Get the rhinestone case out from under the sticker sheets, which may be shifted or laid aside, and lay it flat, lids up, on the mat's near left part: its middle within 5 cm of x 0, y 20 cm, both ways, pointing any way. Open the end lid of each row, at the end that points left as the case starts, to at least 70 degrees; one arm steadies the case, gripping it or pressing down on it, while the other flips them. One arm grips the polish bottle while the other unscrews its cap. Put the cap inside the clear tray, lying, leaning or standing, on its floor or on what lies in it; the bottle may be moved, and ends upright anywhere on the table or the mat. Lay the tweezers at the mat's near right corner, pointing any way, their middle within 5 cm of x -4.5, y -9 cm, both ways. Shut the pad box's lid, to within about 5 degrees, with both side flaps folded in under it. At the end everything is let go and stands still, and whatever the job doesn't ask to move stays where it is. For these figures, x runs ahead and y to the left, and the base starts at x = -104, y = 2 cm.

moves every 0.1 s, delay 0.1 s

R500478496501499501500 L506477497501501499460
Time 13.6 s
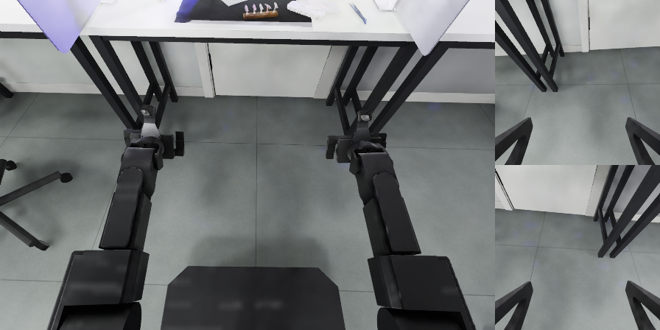C560 R575632351511553584599486496099e578608234 L439630354491554584599512503099e434608236

R496456493501497503500 L512458491501503498460
R497434493505497503500 L516437493505503497460
R503432492506497502500 L516436491505503498460
R502435491506497503500 L516438490505503497460
R501436491506497502500 L517437492505504497465
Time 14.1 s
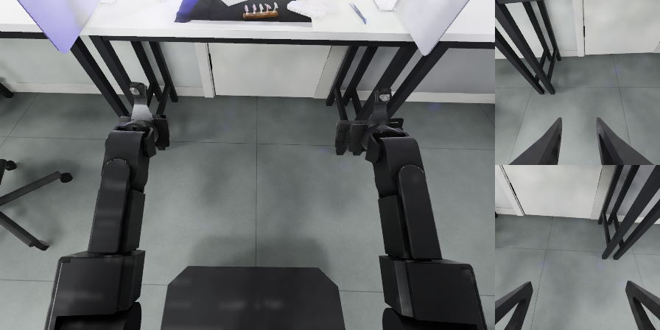C560 R573612348505554584600492499099e580608234 L443610350495554584600508501026e434608237

R499435492506497502500 L517438492505503497484
R499432493506496502500 L517432495506503497500
R500429495507496502500 L519431495506504496500
R502430494507497502500 L517432494506503497500
R500433492506497502500 L517434494506503497500
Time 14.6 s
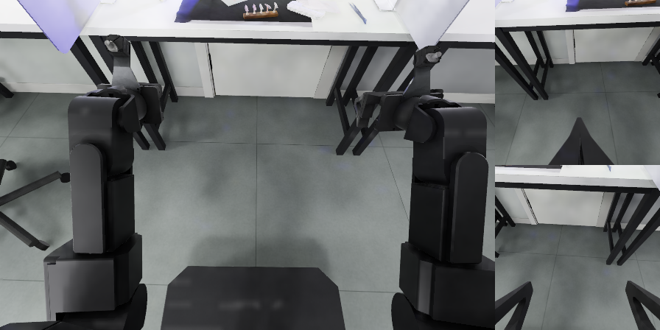C560 R573585343497552585600498504099e584606238 L450583345502552585600503496000e435607244

R499433492506497502500 L518434493507503497500
R500455495506498501500 L513458496505503498500
R501477499505500499500 L508481499504502500500
R500499498e507498499 L504500500
R499501498e507498498 L503503500
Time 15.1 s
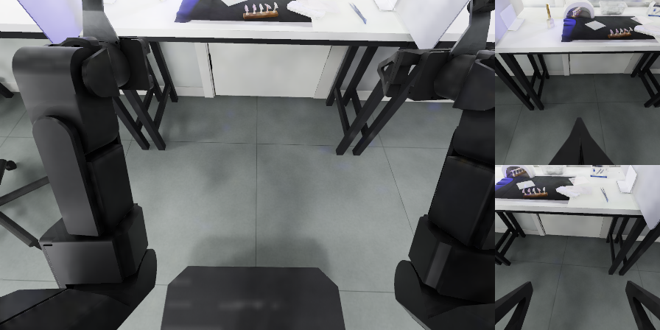C560 R573565341494546588600501506099e587603248 L454562343506546589600499494000e438605256

R500501498 L503503500
R498501498 L503503500
R498501499 L502502500
L502502500
hold
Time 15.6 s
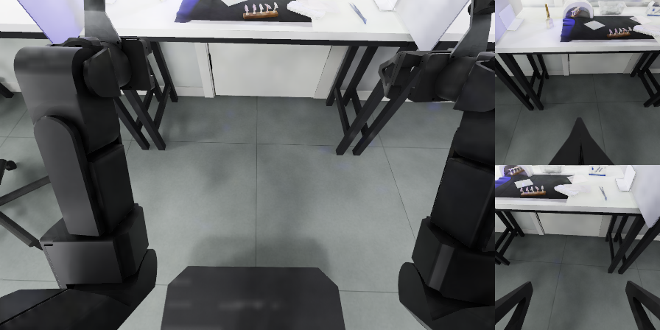C560 R573565340494547588600500506099e588603247 L455562343506546589600499494000e438605256

hold
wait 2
B505500500
B510500500
B515500499
B518500499
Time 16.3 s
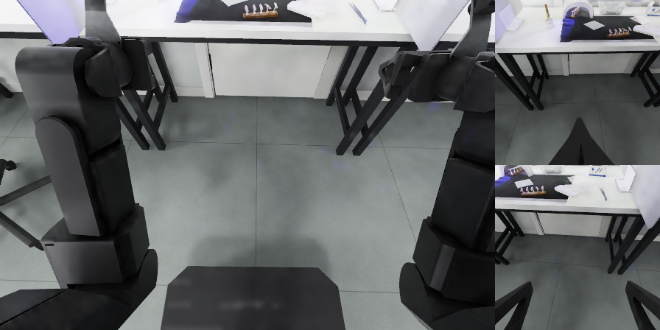C560 R573565341494547588600500506099e589602248 L455562344506546589600499494000e438605257

B520500499
B520500500
B520499500
B521499500
B521499500
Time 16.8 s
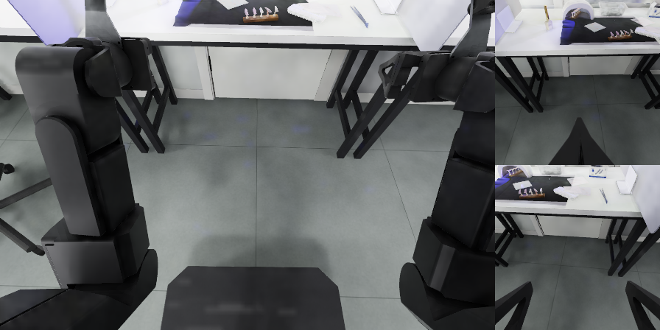C559 R573562344494547588600500507099e590599251 L455559346505546589600499494000e439601259

B521499499
B521499499
B521499500
B520499499
B520499499
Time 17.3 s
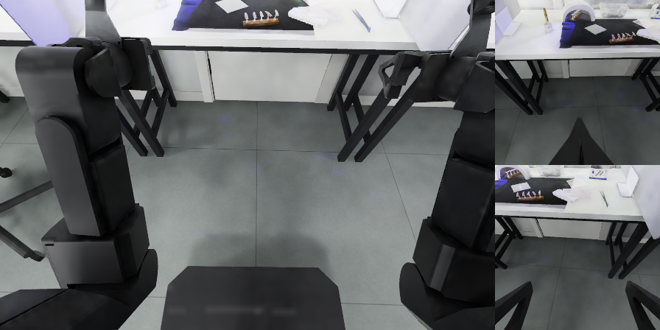C560 R568564335494547588600500507099e584601242 L450561337506546589600499494000e433603250

B520499500
B520498499
B521498499
B521498499
B521498499
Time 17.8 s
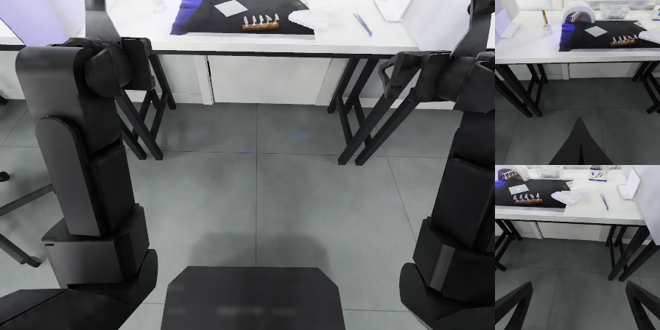C560 R573561334495547588600500505099e587598241 L455557338507546588600499493000e437600252

B521498500
B521498500
B520498499
B520498499
B520498499
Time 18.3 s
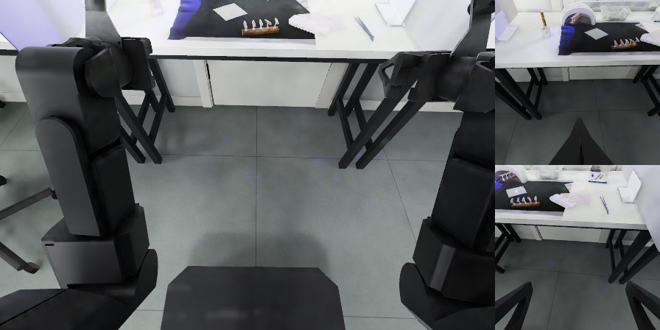C559 R573564340494547588600500506099e589601247 L455561344506546589600499494000e438603257

B520498499
B521498499
B521498500
B521498500
B521498499
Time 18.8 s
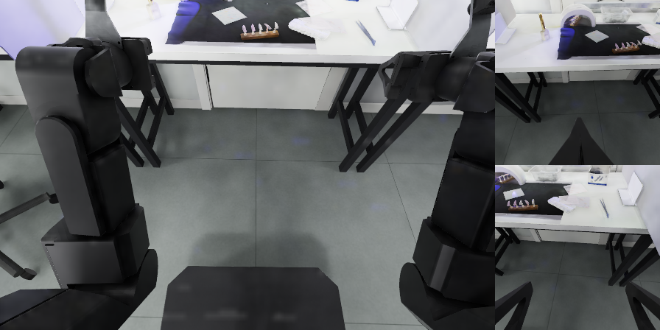C559 R574563341494547588600500507099e590600248 L456560343505546589600499494000e440602256

B521498499
B520498499
B520498499
B520498499
B520498499
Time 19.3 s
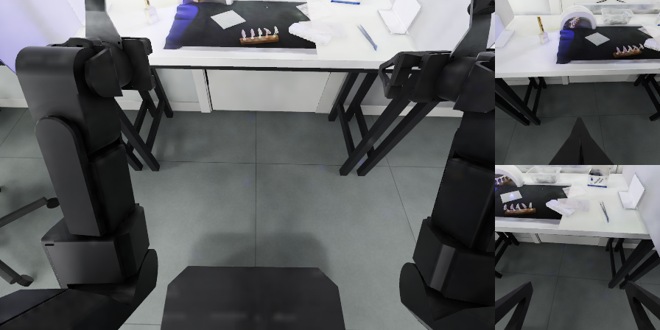C559 R574566336494547588600500507099e590604243 L456563339506546589600499494000e439606252

B521498499
B521499500
B521499499
B521498499
B521498499
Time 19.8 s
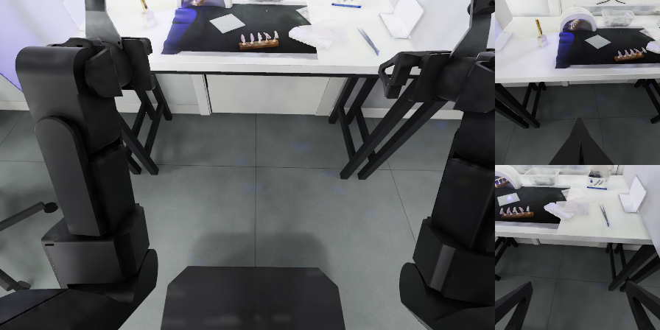C560 R573564339493547588600500508099e590601247 L456560341505546589600499495000e439603254

B520498500
B520498500
B520498499
B521498499
B521498499
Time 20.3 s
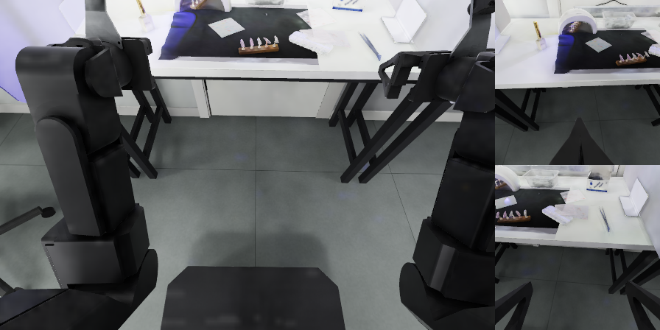C559 R575567341493547588600500508099e592604248 L457563342505546589600499495000e441606255

B521498499
B521498499
B521498500
B520498500
B520498499
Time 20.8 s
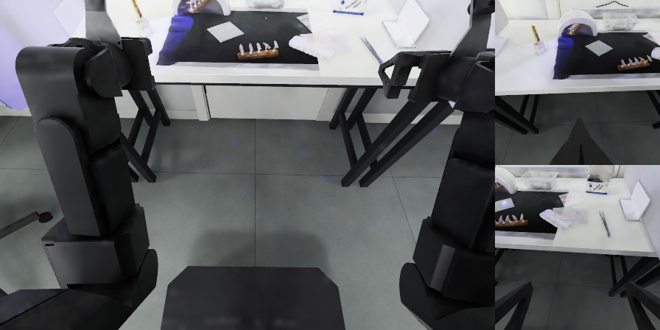C560 R571564337494547588600500506099e587601244 L453561341506546588600499493000e436603254

B520498499
B520498499
B521498499
B521498499
B521498499
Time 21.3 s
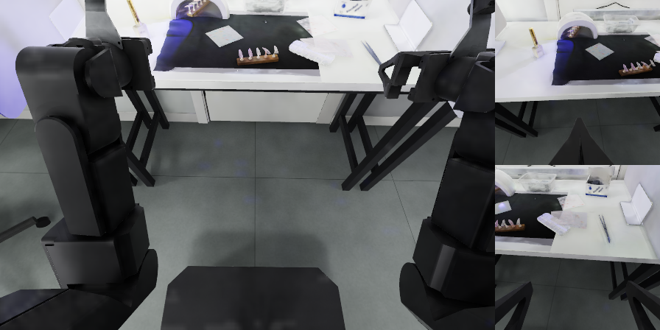C560 R573564339494547588600500507099e590601246 L455561341505546589600499494000e439603254

B521498499
B521498499
B521499499
B520499499
B520498500
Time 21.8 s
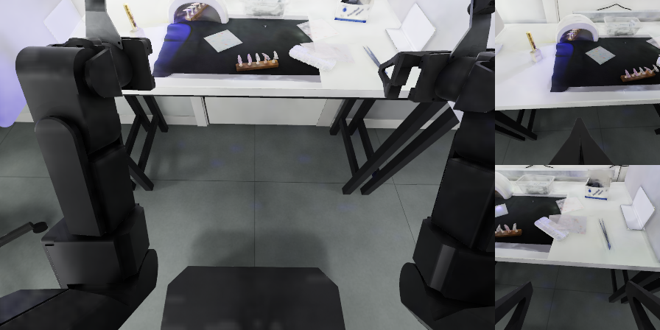C560 R572564340494547588600500507099e589601247 L455561342505546589600499494000e438603255

B520498500
B520498499
B521498499
B521498499
B521498499
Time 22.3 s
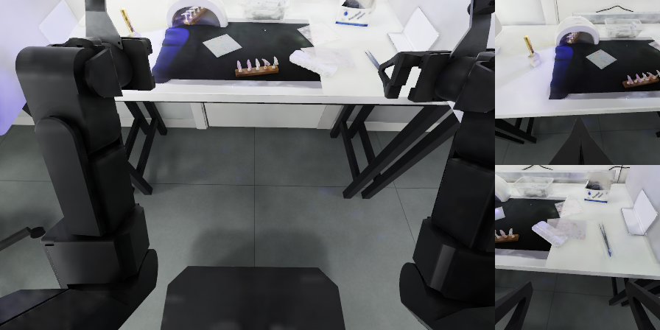C559 R567565337493547588600500507099e584602244 L449562339505546589600499495000e433604252

B521498499
B521498499
B520498500
B520498500
B520498499
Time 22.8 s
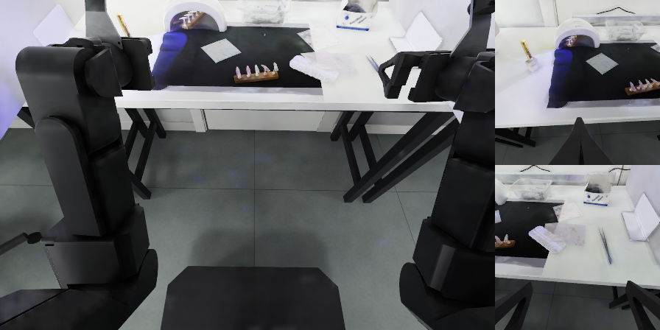C560 R575563342494547588600500507099e591600249 L457560345506546589600499494000e440602258

B520498499
B521498499
B521498499
B521498499
B521498500
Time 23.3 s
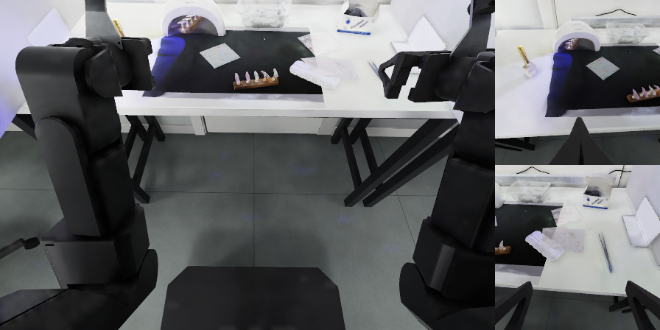C560 R572565340494547588600500507099e588602247 L454562343506546589600499494000e437604256

B521498500
B520498499
B520499499
B520499499
B521498499
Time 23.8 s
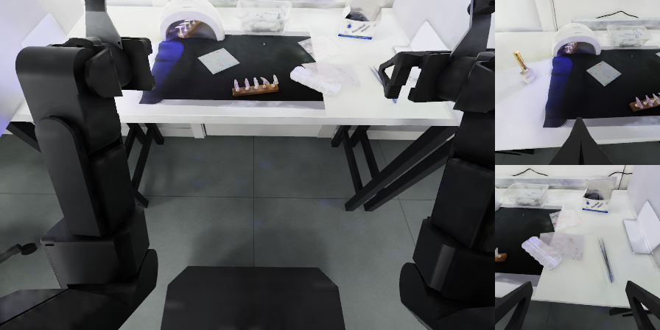C560 R575564341495547588600500506099e590602248 L457561345506546588600499493000e439604258

B521498499
B521498500
B521498500
B521498499
B520498499
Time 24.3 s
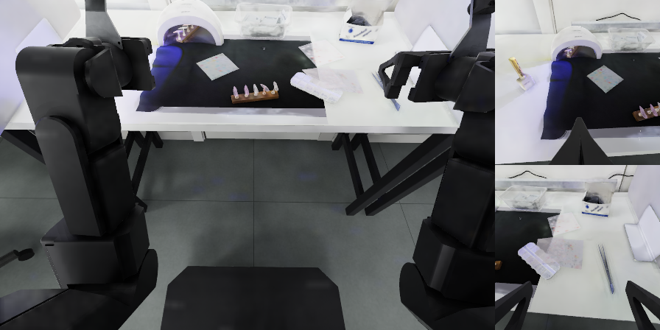C560 R573564338495547588600500506099e588601244 L455561341506546588600499493000e437603254

B520498499
B520498499
B520498499
B521498500
B521498500
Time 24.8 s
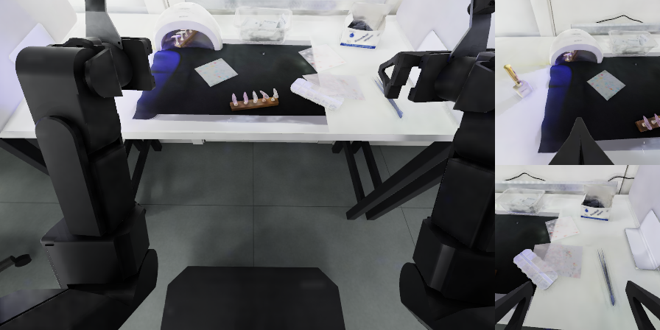C560 R572563337494547588600500507099e588601244 L454561340506546588600499494000e437603254

B521498499
B521498499
B521498499
B516499500
B511499500
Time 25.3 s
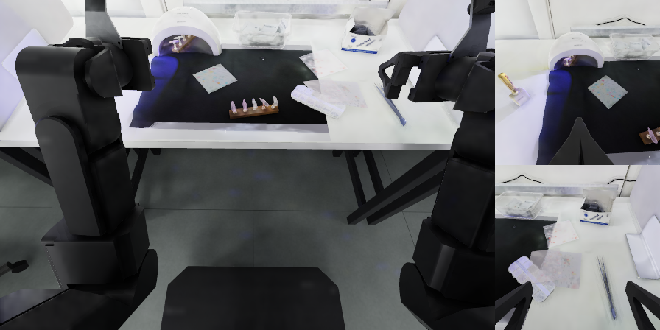C560 R574561340494547588600500507099e590598246 L456558343506546588600499494000e439601256

B506499499
hold
hold
hold
R494509508495497501468
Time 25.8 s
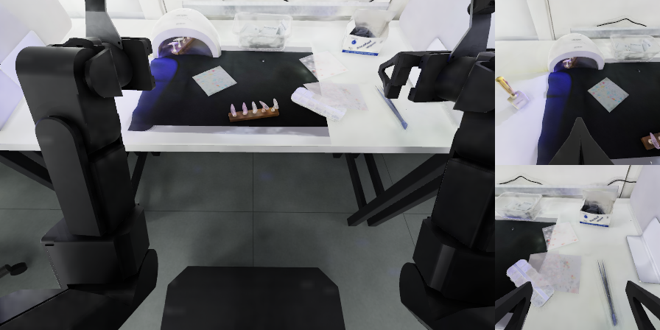C560 R572562337494547588600500507099e589599245 L455559340506546589600499494000e438602253

R488519516490494502468
R485525523488493502481
R486525525488494502500e512488521
R486527524487493502500e515486521
R489528524487493499500
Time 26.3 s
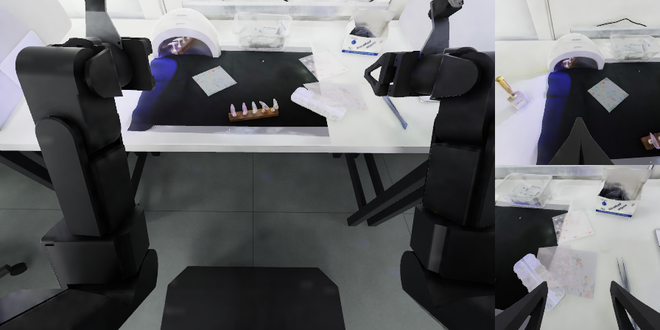C560 R565571344483559579598506517066e590597251 L455559340506546589600499494000e438602253

R489527524487494501500
R484528523486493502500
R485528523487494502500e509484523
R485527522488495503500e512481523
R494529518492497499500
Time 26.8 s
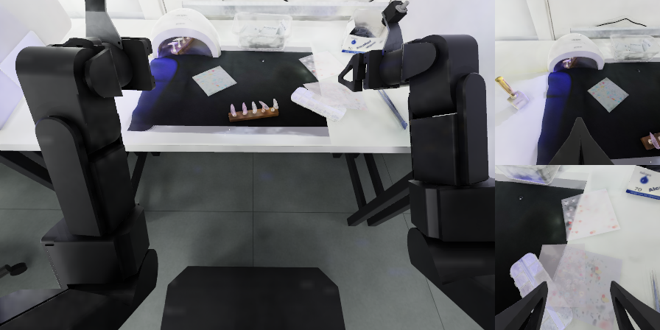C560 R558582354472573563595513528066e593591261 L455559340506546589600499494000e438602253

R499529517497500499500
R499527509
R498524503e505498498
R505515508e509493503
R511512512
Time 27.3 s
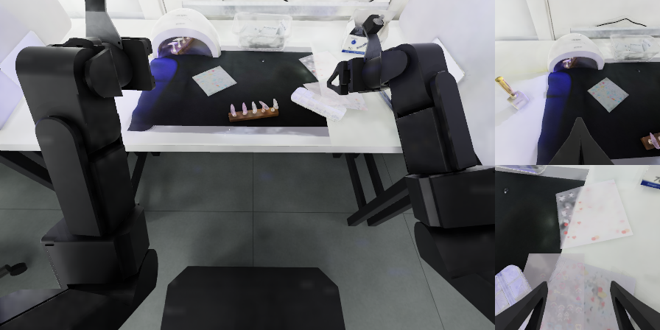C560 R557591361471574560595514529066e596588264 L455559340506546589600499494000e438602253

R516508515
R511506511
R508506507
R509505508e508492505
R510506508e509490506
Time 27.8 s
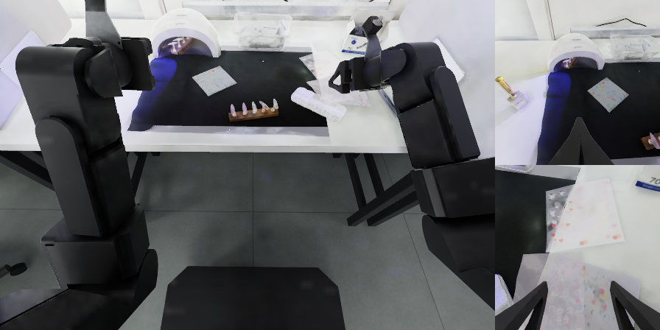C560 R560593365471575560595514529066e598585266 L455559340506546589600499494000e438602253

R511506507
R506506507
R505506507
R506506507
R505506504
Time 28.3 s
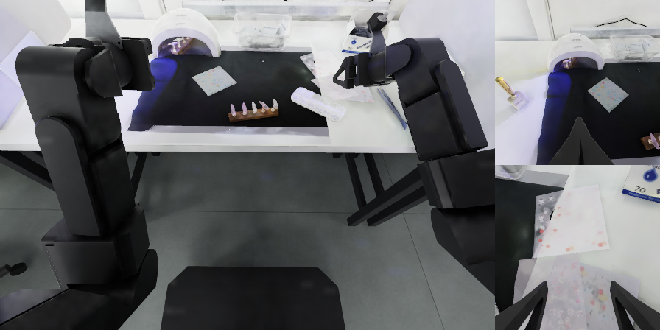C560 R563593369472575560595513528066e600582268 L455559340506546589600499494000e438602253

R504506501
R502506500
R502506500
R502506500
R502506500
R501505500
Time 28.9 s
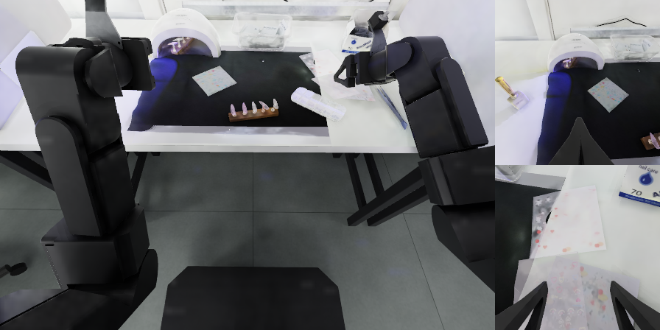C560 R564593370472575560595513528066e601581269 L455559340506546589600499494000e438602253

R501503500
R500503499
R500503499
R500503499
R500503499
R501503499
R501503499
R500503499
R500502499
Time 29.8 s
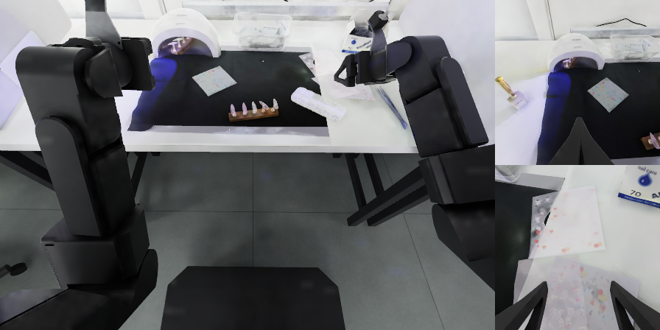C560 R564593370472575560595513528066e601581270 L455559340506546589600499494000e438602253

R500502499
R499489498
R499476497
R492473489503492500500
R486473484507484499500
R486477478509482498500
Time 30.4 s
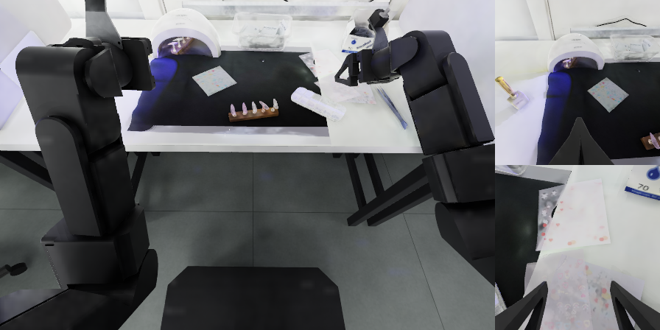C560 R563591367468577555593515533066e602580269 L455559340506546589600499494000e438602253

R483482475508481498500e522491488
R480484473508481498500e522489489
R482483474509480497500
R481482476509481499500
R483484480507485499500
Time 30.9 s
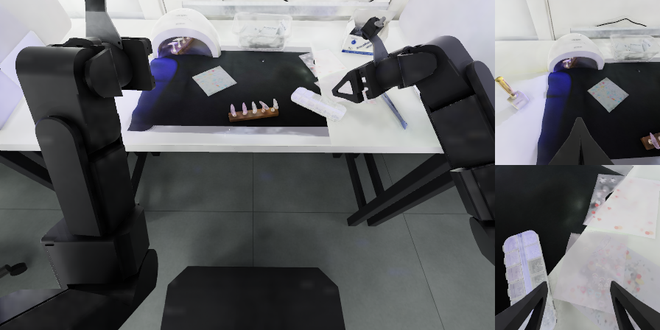C560 R557589354454575548578508562066e611576264 L455559340506546589600499494000e438602253

R485484483506487499500
R489484491506492500500
R490485492506493500500
R489486491505492500500e508491500
R489486490505493500500e509490500
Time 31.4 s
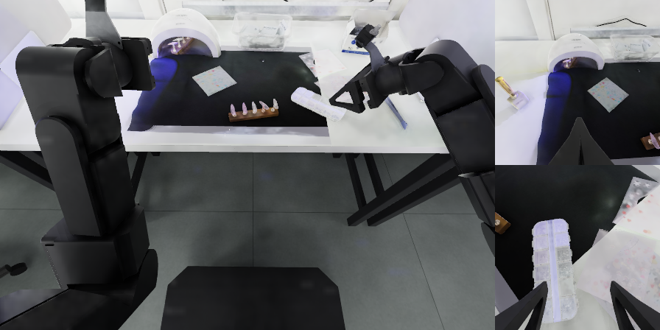C560 R553589348448574543567505574066e614575262 L455559340506546589600499494000e438602253

R492485492506493499500
R489482493506493501500
R489483494505493501500
R490483494506493500500
R492483496505495500500
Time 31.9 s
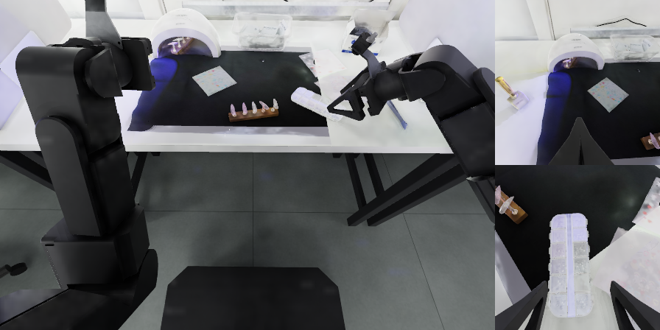C560 R551590344445574538560504580067e617573261 L455559340506546589600499494000e438602253

R493483498505497501500
R493483500505498501500
R494484500505498501500
R494484500505498501500
R494484500505498501500
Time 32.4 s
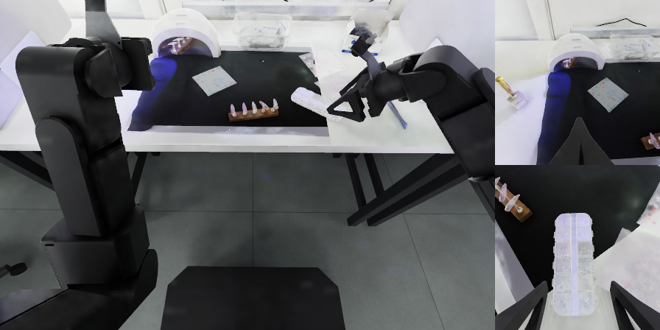C560 R550589343444574538559503581066e617572261 L455559340506546589600499494000e438602253

R496487501504499500500
R498491502
R498494501
R499498500
hold
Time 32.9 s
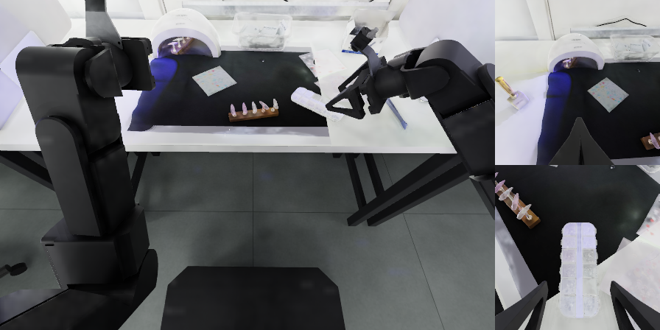C560 R548586343443572539557500582066e617572262 L455559340506546589600499494000e438602253

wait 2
R492505506
R485509511
R483507511
R483511509
R488514509
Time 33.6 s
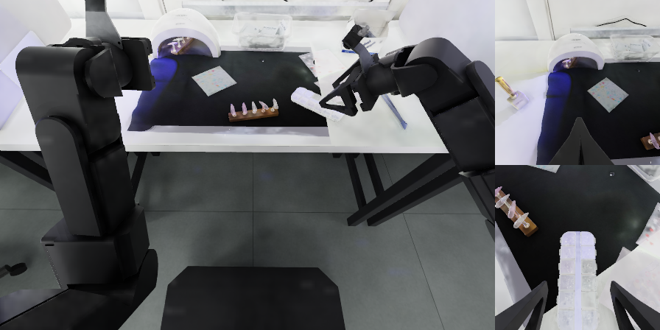C560 R545586346443572541557498582066e614573264 L455559340506546589600499494000e438602253

R489514508
R488511507
R493511505
R496511503
R497513502
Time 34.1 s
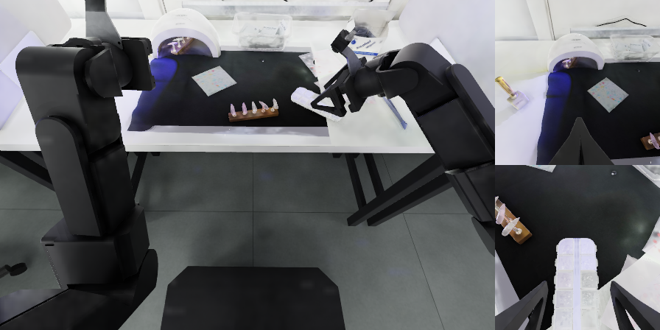C560 R542590348443572541558499582067e611574266 L455559340506546589600499494000e438602253

R497515501
R496515500
R496511500
R495510499
R495509499
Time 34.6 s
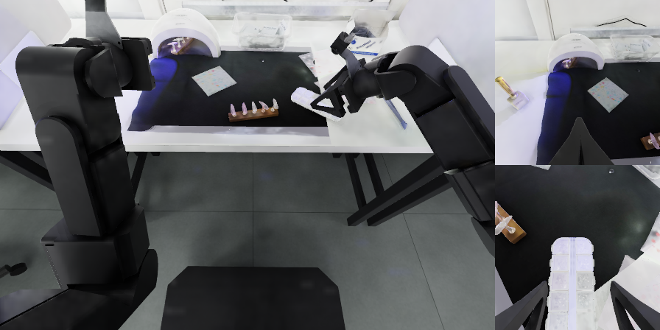C560 R542591349444571542558498582067e611575266 L455559340506546589600499494000e438602253

R495510499
R496509499
R496509499
R497507498
R498505499
R500503500
hold
